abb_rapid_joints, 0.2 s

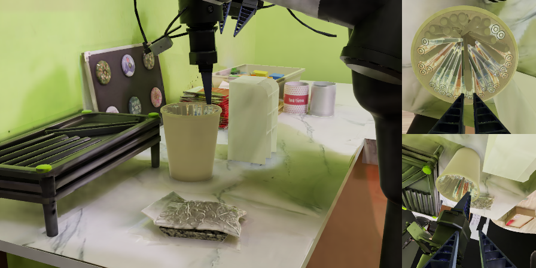R joints -86 -68 39 -82 -122 93 22, 393 -118 300, -2 56 -83, -92 -33 -20, 28. L joints -112 33 -79 -69 110 91 0, 388 -13 168, -3 -1 -100, 44 -90 0, 14. Camera -77 886 383, 45 -85 -28, -88 -47 1
T_ROB_R: MoveAbsJ [-85.7,-68.1,39.1,-82.5,-122.2,93.4,22.2], vmax, fine, tool0;
T_ROB_R: g_MoveTo 28.1;
T_ROB_L: MoveAbsJ [-112.0,33.1,-78.7,-69.1,110.5,90.5,0.4], vmax, fine, tool0;
T_ROB_L: g_MoveTo 13.7;

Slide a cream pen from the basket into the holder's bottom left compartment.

T_ROB_R: g_MoveTo 28.2;
T_ROB_L: MoveAbsJ [-110.6,33.1,-79.4,-70.3,109.6,89.0,0.0], vmax, fine, tool0;
T_ROB_L: g_MoveTo 14.0;
